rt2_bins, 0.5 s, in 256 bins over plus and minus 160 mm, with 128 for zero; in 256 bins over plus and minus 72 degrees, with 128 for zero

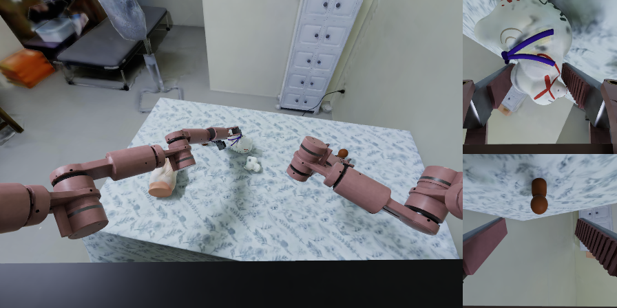R 551 -389 100, 57 -67 -48, 77 64 1, 81. L 678 -11 68, 61 -50 -62, 13 83 -54, 58. Base. Head 0 52. Camera 60 0 722, 62 0 -78, -1 -100 0

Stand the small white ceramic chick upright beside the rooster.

0 128 128 128 128 128 128 0 127 128 127 128 127 127 13 128 128 128 128 128
